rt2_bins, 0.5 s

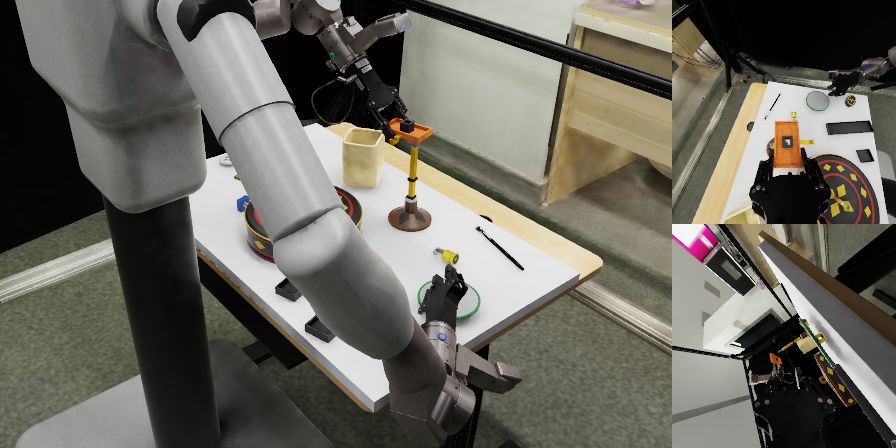R 332 -329 86, 74 67 3, -39 46 -80, 21. L 457 -65 214, 17 -68 -71, -97 -24 0, 46. Camera -359 -932 783, 51 66 -55, 79 -61 0

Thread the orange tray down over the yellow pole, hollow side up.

0 128 128 128 128 128 128 176 154 136 121 129 130 124 97
